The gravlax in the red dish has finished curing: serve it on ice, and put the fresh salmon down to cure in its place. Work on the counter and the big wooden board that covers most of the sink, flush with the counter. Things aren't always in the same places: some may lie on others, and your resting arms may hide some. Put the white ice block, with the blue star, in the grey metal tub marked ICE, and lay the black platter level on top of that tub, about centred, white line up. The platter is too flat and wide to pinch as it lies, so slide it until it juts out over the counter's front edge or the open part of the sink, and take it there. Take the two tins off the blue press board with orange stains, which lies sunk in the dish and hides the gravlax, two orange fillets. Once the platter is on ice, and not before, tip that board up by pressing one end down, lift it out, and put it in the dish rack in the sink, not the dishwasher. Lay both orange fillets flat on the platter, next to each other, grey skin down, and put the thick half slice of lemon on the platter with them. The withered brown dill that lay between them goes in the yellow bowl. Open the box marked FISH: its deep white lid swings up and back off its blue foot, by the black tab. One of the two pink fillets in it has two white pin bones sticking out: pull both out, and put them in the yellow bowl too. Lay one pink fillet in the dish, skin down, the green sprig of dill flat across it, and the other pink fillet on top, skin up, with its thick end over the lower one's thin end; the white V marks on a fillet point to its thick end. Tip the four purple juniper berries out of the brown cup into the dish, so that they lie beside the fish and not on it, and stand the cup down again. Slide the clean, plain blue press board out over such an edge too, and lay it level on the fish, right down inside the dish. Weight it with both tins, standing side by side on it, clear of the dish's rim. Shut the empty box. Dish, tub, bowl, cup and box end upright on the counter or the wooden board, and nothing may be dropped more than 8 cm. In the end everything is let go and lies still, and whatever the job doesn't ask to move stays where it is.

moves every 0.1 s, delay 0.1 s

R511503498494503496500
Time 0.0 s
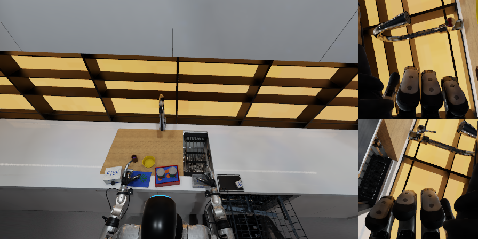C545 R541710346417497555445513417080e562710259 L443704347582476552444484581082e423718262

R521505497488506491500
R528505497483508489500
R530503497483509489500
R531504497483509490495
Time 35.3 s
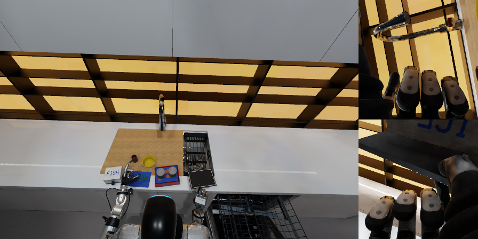C545 R539725330511517598497599483006e547721254 L443704347582476552444484581082e423718262

R498499500
hold
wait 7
R500504498501500501497
R500508497
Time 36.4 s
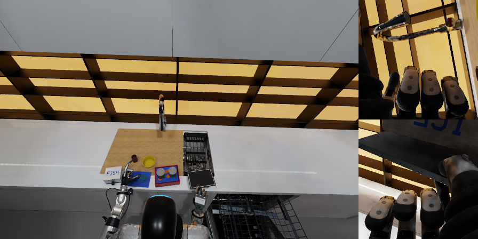C545 R538725330510517598497599484006e547721254 L443704347582476552444484581082e423718262

R501511498
R502512499
R502507500
R502504500
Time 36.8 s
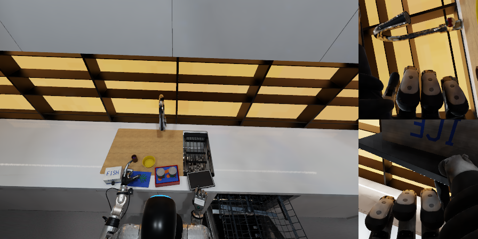C545 R538727329510516598496599484006e546722254 L443704347582476552444484581082e423718262

R502501500500500501525
R502501500500500501525
R502501500500500501515e495501496
R503501500e494502496
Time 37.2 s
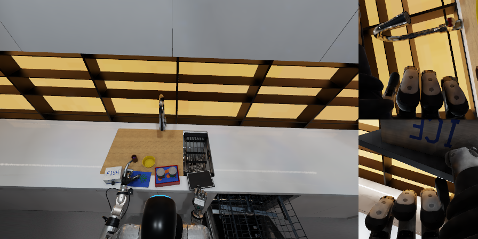C545 R538728329510515598496599485023e545722254 L443704347582476552444484581082e423718262

R502502491499497499500
R500503482499493499500
R498501476499490500500
R498499476500489501500
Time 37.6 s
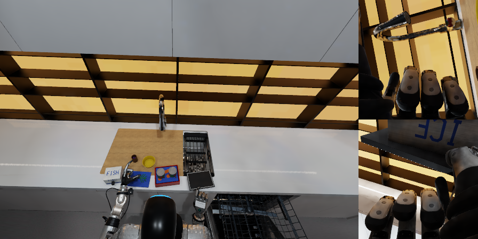C545 R538728325505516599498599484024e546721250 L443704347582476552444484581082e423718262

R499500485500493502500
R500500493500497502500
R502487498e498496490
R503474499e501491486
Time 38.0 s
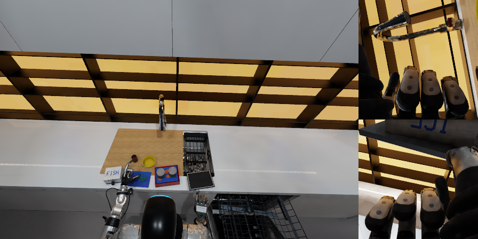C545 R537727320496515599498599485024e549717246 L443704347582476552444484581082e423718262

R500465502
R496464505499499499500
R492475508492497497507
R489485510486494494507
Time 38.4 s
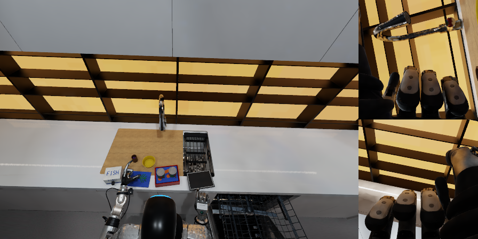C545 R536716321494517598499599483025e551714243 L443704347582476552444484581082e423718262

R484493512482491493508
R482497513481491493506
R481498515482491493508
R480498515482491492507
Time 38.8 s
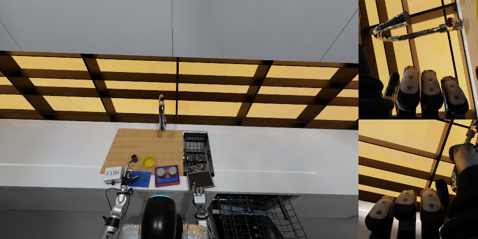C545 R530713326486537592511593464033e557710246 L443704347582476552444484581082e423718262

R480498515481490492509
R480498514481490492507
R481498515481491492508
R482499515481491493507
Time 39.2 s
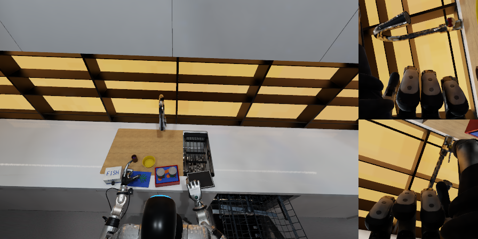C545 R522711332480558579526581448042e563707255 L443704347582476552444484581082e423718262

R482500515481491493509
R483501515480491492507
R483501515480491492508
R484501516480492492506
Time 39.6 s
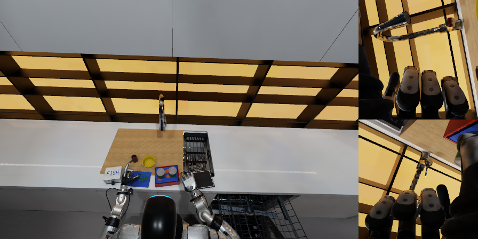C545 R514710338477575563541566437052e566705268 L443704347582476552444484581082e423718262

R485502516479492492508
R485503516479492492506
R485504516479492492508
R486503517479492492506
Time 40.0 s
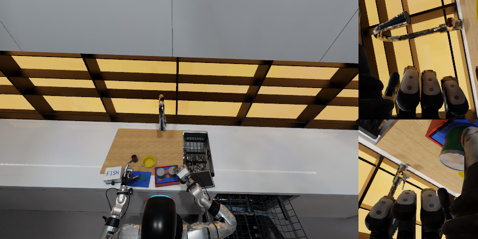C545 R506708344480590540557543431062e563701285 L443704347582476552444484581082e423718262

R493503512485496495500
R494502511487496496507
R493499511488496496507
R491494513489495496500
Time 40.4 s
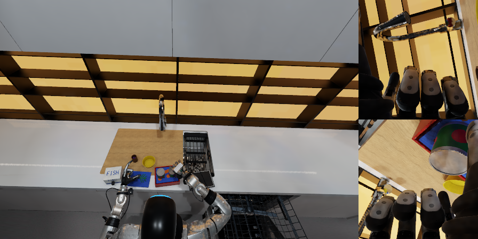C545 R502710347485596525565529430068e560698294 L443704347582476552444484581082e423718262

R497497509492498498500
R500500506495500500500
R500501505497501501500
R499501506
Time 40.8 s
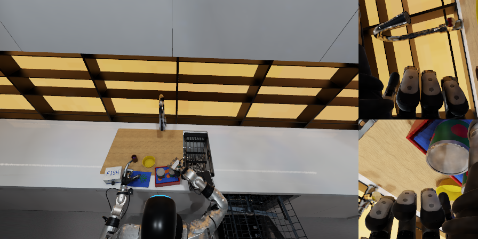C545 R500712349488598514569518430069e557696299 L443704347582476552444484581082e423718262

R499500506499500501500
R499499507
R499499507
R499495507
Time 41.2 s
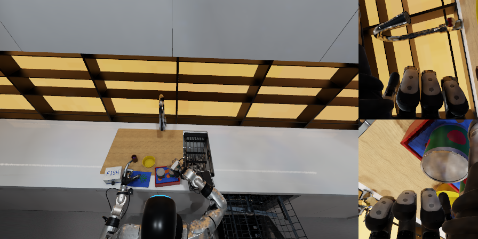C545 R499714349489599512570516430069e556696300 L443704347582476552444484581082e423718262

R500493506
R501492506
R501492505
R501492505
R501491505
R501491505
R501492505
R501491505
R501491505
R501492505
R501491505
R501491505
R501491505
R501491505
R501491505
R501492504
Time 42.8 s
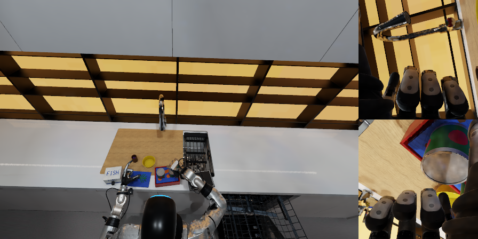C545 R499715350489599512570517430069e555696300 L443704347582476552444484581082e423718262

R500494503
R500497501
R500498501
R500498501
R500498501
R500498501
R500498501
R500498501
R499505502499500501500
R498513503
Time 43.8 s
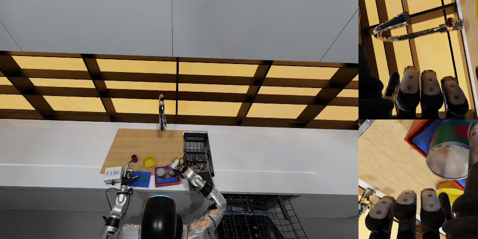C545 R499713351488598513569518430069e555696300 L443704347582476552444484581082e423718262

R498518503
R499521502
R500514501
R500508500
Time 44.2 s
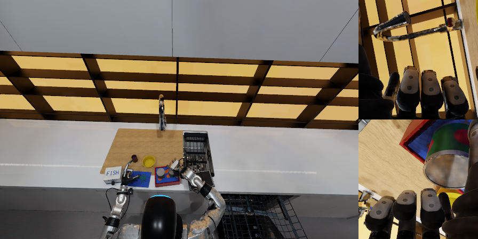C545 R498718352486598512569518430069e555698300 L443704347582476552444484581082e423718262

R500504499500499499466
R500503499500499499466
R500503499499500499486
R501503499499500499488
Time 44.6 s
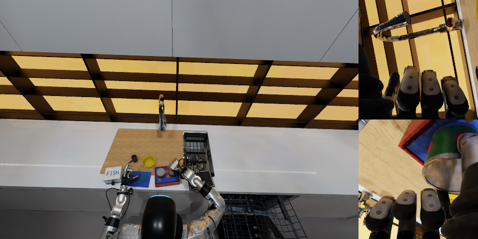C545 R498719352486598513569519430052e554698300 L443704347582476552444484581082e423718262

R501503499499500499488
R500503499499500499488
R501489499
R501474500
R504478514500507500490
R508489528501514501490
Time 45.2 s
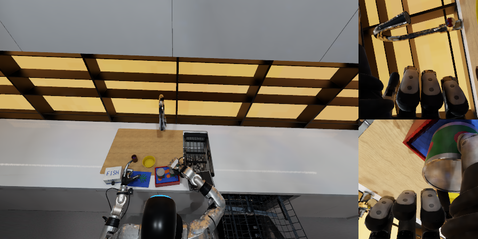C545 R499714353488599512569517429052e554696301 L443704347582476552444484581082e423718262

R511500530500515501490
R513503533500517499490
R513503536500518499490
R512501533501516499490
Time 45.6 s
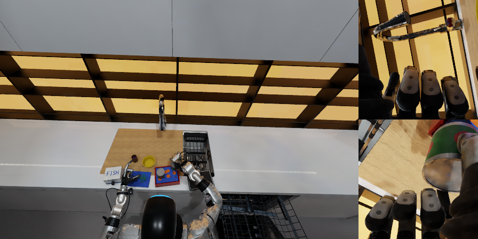C545 R501713363489599513556517419052e550695305 L443704347582476552444484581082e423718262

R515502535501517499490
R514502537501518499490
R512502533501516499490
R513512526501513498490
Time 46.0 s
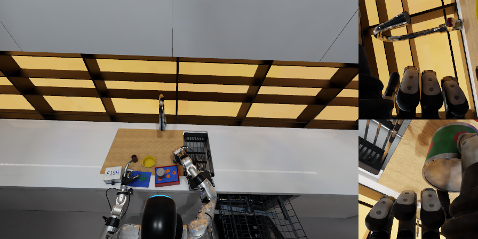C545 R505714375491599514538517409052e544694309 L443704347582476552444484581082e423718262

R511519521502510498490
R507520518502508498490
R506514514502506498490
R505511509502504497490
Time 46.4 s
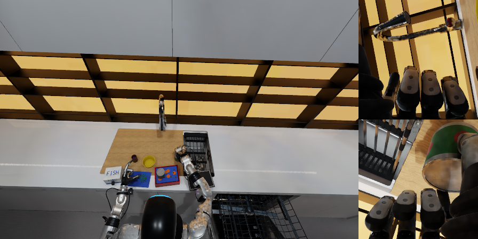C545 R507721381493599514527516405052e538694311 L443704347582476552444484581082e423718262

R503509505502502497490
R500508503502500498490
R500509502
R500508502
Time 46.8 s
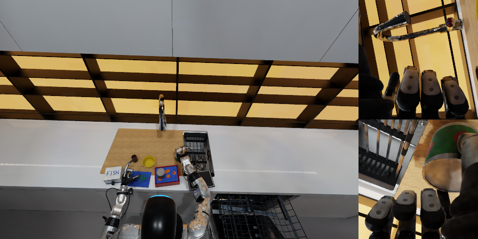C545 R508725383494599515524516404052e536695311 L443704347582476552444484581082e423718262

R500508501
R500508501502499498490
R500508501502499497490
R499504501502499497490
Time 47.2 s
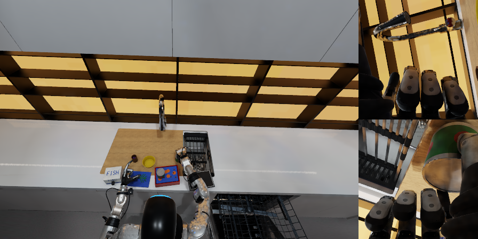C545 R509728383494599516524517404052e536696311 L443704347582476552444484581082e423718262

hold
hold
hold
hold
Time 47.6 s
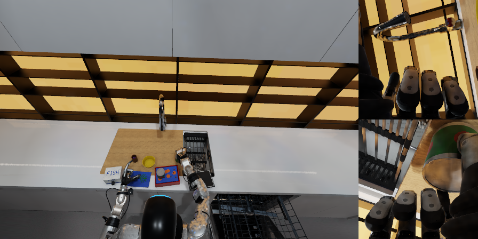C545 R509729383494599516524517404052e536697311 L443704347582476552444484581082e423718262

hold
R499498500
R499498500
hold
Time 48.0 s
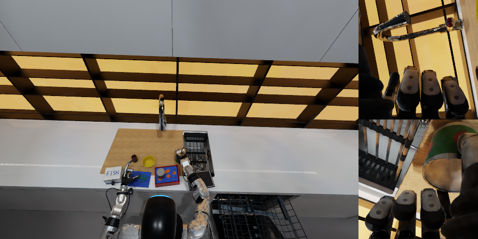C545 R508729383496598517525517405052e536697311 L443704347582476552444484581082e423718262

hold
hold
R501504501 L505501500501503508500
R501508501 L510502500502506516500
R501507501 L513503501502508522500
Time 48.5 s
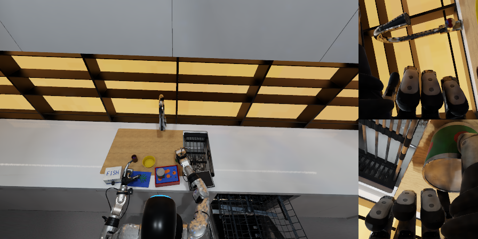C545 R508730383496598517525518405052e535697311 L444704347584480550446481582082e423717263

R501504500 L514504501502508522500
R500504499499499499519 L514504501502508522500
R500504498499500499519 L514505501502509522500
R501504498499500499511 L513505501502509523500
